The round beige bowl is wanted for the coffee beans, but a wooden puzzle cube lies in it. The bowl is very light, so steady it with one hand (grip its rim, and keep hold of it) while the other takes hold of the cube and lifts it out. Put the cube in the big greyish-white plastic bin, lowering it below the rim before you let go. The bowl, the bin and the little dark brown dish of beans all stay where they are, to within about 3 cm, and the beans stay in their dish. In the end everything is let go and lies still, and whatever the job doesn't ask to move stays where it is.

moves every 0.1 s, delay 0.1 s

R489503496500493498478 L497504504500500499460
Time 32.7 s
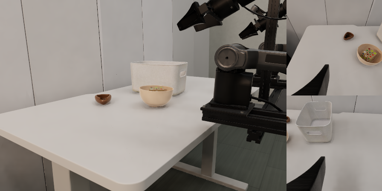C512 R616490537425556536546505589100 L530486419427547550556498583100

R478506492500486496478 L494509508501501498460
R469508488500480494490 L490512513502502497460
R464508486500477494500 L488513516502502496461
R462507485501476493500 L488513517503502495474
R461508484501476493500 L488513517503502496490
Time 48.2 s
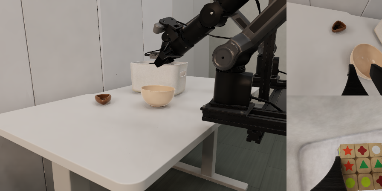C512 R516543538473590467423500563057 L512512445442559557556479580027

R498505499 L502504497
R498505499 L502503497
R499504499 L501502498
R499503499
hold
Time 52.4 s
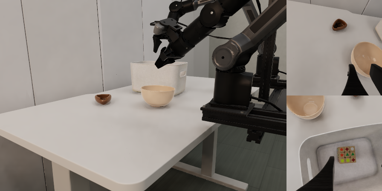C512 R521508537467589468424495565073 L513513444443560556556479580027

hold
hold
hold
hold
hold
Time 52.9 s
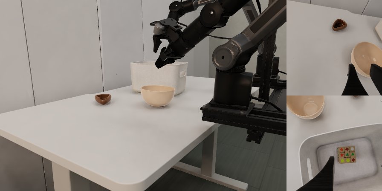C512 R521508537467589468424495565073 L513513444443560556556479580027

hold
hold
hold
hold
hold
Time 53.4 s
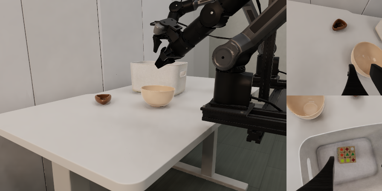C512 R521508537467589468424495565073 L513513444443560556556479580027

done
